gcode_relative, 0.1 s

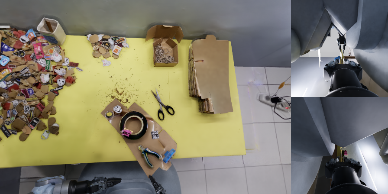R 76 -92 -1, 82 57 0, 0 0 100, 19. L 74 45 14, 12 -99 0, 0 0 -100, 21. Camera 306 3 703, 18 -12 -98, -3 -99 11

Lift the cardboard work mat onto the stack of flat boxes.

T1 G91 G1 X2.2 Y1.5 Z0.2 A0.0 B0.0 C0.0 S17.3
T2 G91 G1 X0.0 Y0.0 Z0.0 A0.0 B0.0 C0.0 S21.6
